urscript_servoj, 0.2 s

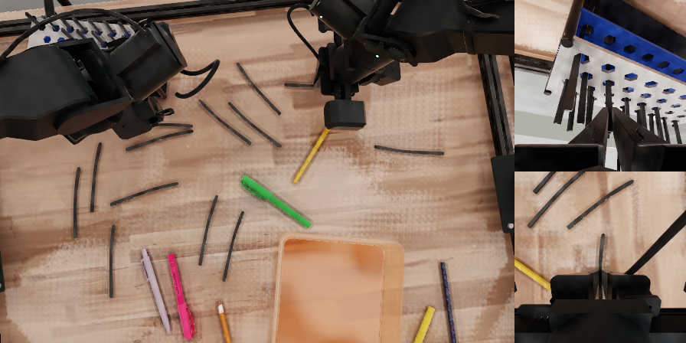R joints -39 110 62 -26 -12 146, 220 -136 18, 3 34 -94, 100 -7 0, 3. L joints 33 104 75 -46 -36 106, 263 166 125, 63 9 -77, -23 97 -7, 3. Camera 5 -8 699, 11 -1 -99, -11 -99 0
servoj([-0.6746, 1.9135, 1.0908, -0.4462, -0.2111, 2.5548]) # right
rq_move(245) # right
servoj([0.5731, 1.8222, 1.3036, -0.7947, -0.6361, 1.8491]) # left
rq_move(245) # left

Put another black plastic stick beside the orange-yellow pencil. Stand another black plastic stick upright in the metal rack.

rq_move(203) # right
servoj([0.5736, 1.8261, 1.3095, -0.8041, -0.6376, 1.8489]) # left
rq_move(203) # left
